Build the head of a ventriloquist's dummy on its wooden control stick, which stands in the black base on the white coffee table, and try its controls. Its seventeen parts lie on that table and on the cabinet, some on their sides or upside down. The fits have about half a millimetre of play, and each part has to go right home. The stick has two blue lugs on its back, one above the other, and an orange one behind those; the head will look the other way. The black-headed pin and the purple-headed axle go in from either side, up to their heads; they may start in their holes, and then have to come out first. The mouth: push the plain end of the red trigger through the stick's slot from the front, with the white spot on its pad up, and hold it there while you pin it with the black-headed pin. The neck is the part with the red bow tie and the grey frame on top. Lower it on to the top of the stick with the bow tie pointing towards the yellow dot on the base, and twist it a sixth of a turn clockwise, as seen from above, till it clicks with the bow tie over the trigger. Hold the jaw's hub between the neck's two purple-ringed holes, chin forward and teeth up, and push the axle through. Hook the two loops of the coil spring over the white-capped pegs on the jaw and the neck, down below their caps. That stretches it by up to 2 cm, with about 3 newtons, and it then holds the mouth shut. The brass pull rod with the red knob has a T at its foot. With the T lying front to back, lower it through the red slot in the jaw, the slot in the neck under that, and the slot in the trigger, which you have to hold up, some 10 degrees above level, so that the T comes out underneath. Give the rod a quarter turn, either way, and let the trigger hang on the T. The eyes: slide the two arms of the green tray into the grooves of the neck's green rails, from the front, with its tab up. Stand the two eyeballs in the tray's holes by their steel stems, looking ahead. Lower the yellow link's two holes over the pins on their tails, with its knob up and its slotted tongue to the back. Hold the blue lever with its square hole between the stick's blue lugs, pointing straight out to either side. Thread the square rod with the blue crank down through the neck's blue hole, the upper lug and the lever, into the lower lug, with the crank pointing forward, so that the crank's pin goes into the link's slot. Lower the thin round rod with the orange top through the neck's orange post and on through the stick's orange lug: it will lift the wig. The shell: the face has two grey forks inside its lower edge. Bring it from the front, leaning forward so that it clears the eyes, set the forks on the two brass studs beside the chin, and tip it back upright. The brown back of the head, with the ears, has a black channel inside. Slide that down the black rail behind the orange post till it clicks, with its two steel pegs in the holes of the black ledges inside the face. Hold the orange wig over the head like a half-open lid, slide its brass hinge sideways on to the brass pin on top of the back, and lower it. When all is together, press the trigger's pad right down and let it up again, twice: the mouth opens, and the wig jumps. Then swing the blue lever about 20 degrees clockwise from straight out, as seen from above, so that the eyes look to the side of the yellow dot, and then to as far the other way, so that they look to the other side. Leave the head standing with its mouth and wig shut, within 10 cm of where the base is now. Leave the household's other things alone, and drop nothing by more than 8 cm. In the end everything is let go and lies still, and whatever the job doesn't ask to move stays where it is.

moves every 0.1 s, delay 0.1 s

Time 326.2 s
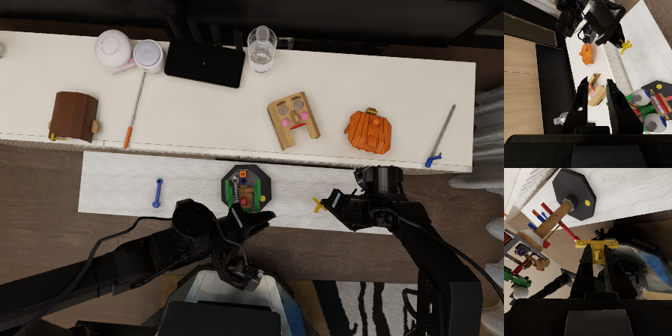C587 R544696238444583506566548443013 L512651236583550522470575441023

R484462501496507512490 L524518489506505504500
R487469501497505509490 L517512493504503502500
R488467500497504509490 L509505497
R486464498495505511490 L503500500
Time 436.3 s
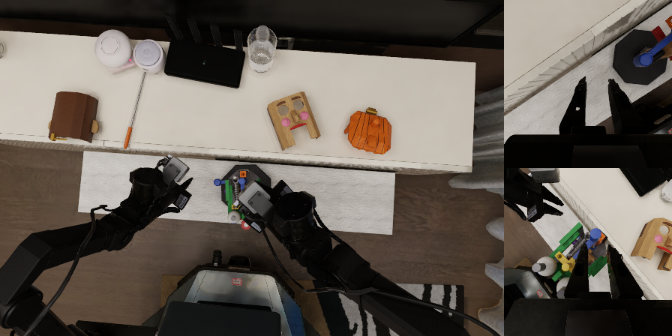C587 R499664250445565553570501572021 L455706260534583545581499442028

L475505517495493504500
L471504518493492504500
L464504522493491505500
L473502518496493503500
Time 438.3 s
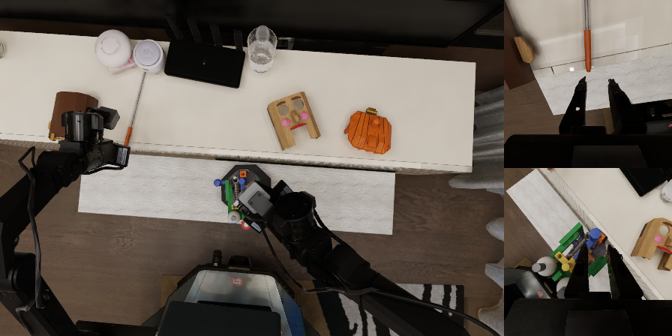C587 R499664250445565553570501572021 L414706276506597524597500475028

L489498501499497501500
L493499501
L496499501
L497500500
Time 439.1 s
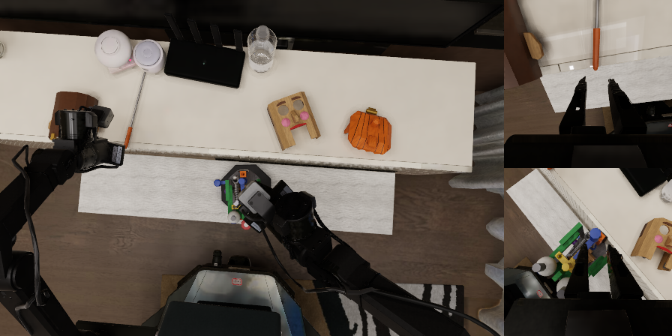C587 R499664250445565553570501572021 L412705276505597524597501478028

hold
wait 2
L503510501
L504517502501501499500
L505519502
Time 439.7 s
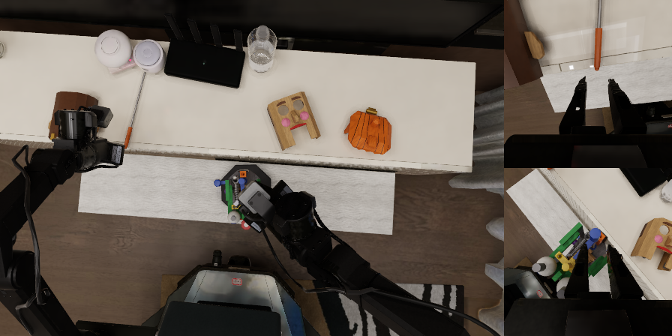C587 R499664250445565553570501572021 L411706277505597524598501478028

L504517500
L504513502501501499500
L504511502
L503508501
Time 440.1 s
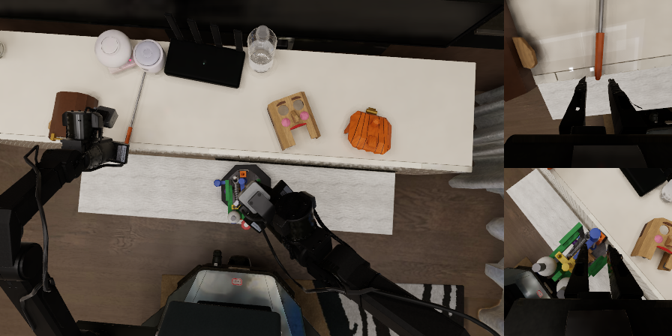C587 R499664250445565553570501572021 L412712278505597525598501478028

L503507501
L503507503
L503507503
L504508503
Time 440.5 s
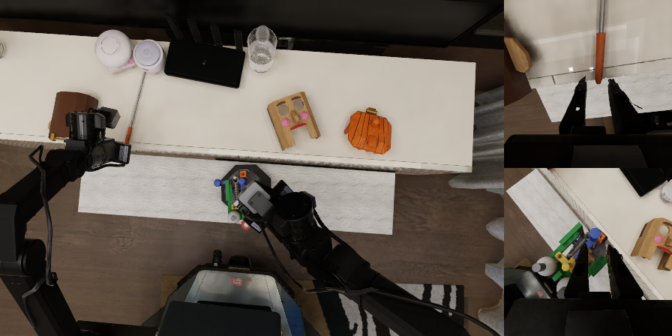C587 R499664250445565553570501572021 L412716278505597524598500478028

L504505503
L503502503501501500472
L503502501501501500472
L503502500500501500486
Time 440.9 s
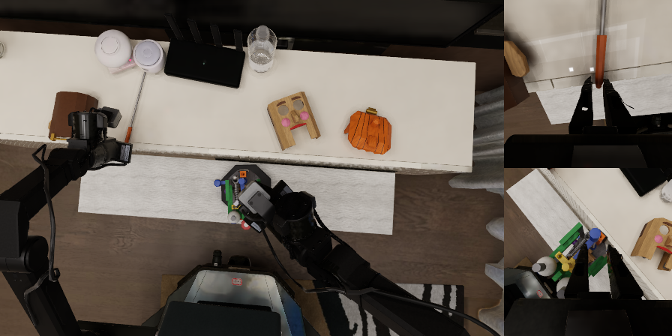C587 R499664250445565553570501572021 L412717279505597525598501478012

L503501500500501500492
L503501500500501499492
L503501500500500499492
L503501500
L502501500
L502501500
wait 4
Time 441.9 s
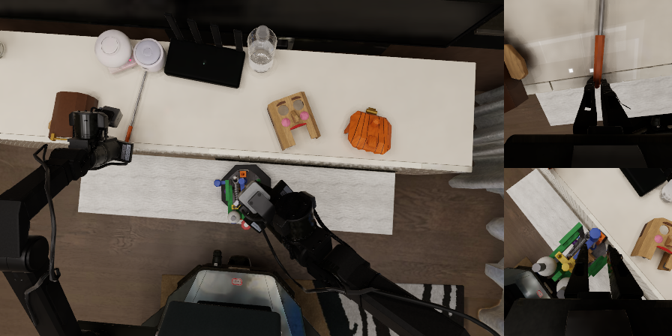C587 R499664250445565553570501572021 L413717279506596526598500478009

hold
R501495498504497498507 L499485500
R502490495507494496507 L497471501
R503486493510492495514 L499474485500498499492
R503482494512491496511 L501478475503497498492
R503484495509493497506 L501489469501497499492
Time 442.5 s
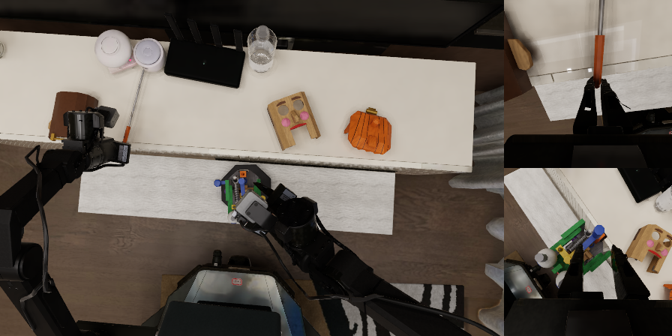C587 R500661247444563554561487578036 L414709276508596528598498479009

R505484494510493496509 L508491468500493495492
R506482493513491494508 L514487470501489490492
R504486494509494496505 L510487478501492493492
R505484494510494496500 L511484488501492492492
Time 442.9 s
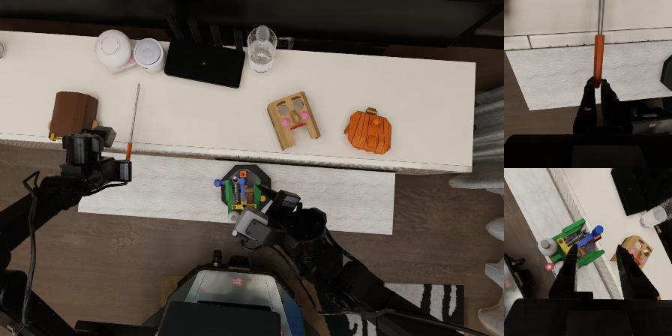C587 R501657245443561555551474582044 L418708265514595527599489489009

R506483493513491494500 L516483492500488489492
R506483492512492495500 L521481495500487487492
R506484494511494496500 L522478498500487487492
R504490496506496498500 L522477502500488487492
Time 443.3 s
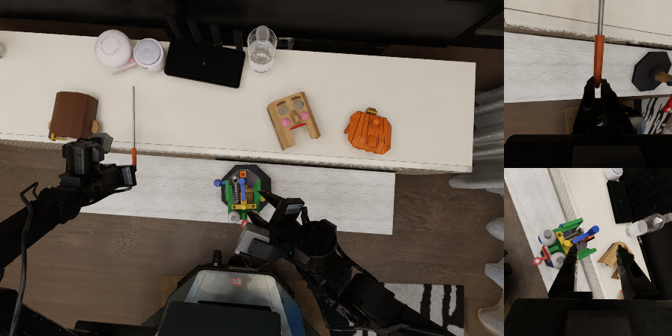C587 R503652243441557558539457582044 L425702262525593529596473506009

R502495498 L521477504499488486492
R501497500 L522476505498488486492
L521475506497488487492
L522473507497489486492
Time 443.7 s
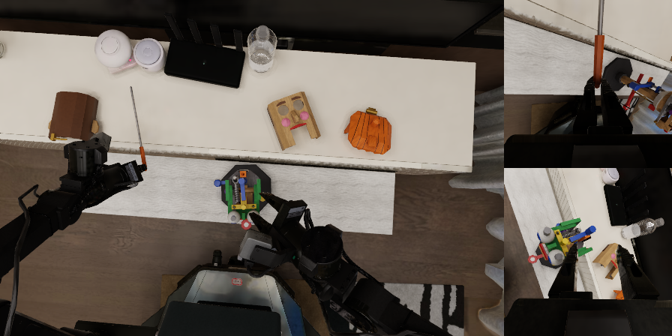C587 R504651243441555559537454581044 L435695263538588530586455524009

L522473507496489486492
L521472507495489486492
L521471507495490486492
L521470507494490486492
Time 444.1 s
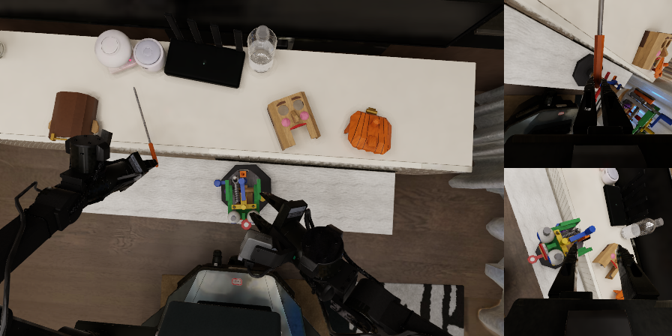C587 R504650243441555559537454581044 L445686265550581530569441542009

L521469507494491486492
L521468506493491487492
L520467506492491487492
L521467504492492486492
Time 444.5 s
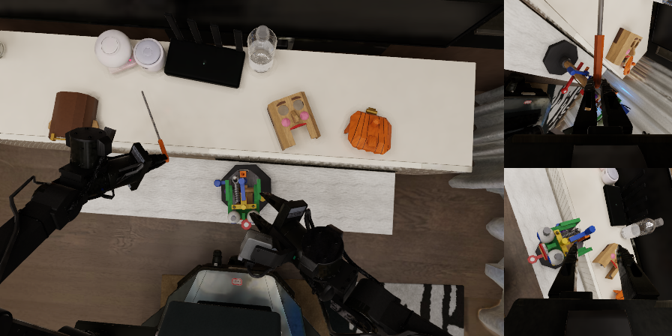C587 R504650243441555559537454581044 L455675267563572528547435560009

L520467504491492486492
L519468502490493487492
L519467501490494487492
L518467500489494487492
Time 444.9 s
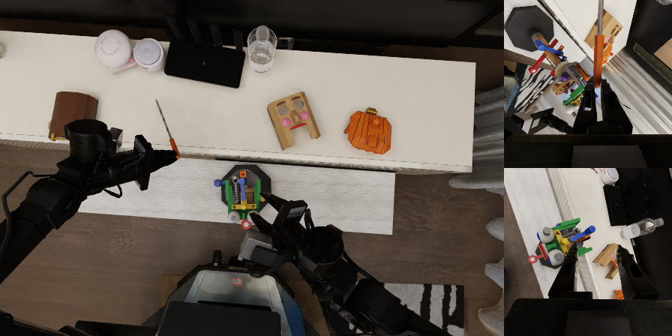C587 R504650243441555559537454581044 L463664268573564525530438572009

L518466499489494488492
L517465498488495488492
L518465497488496488492
L517466496487496488492
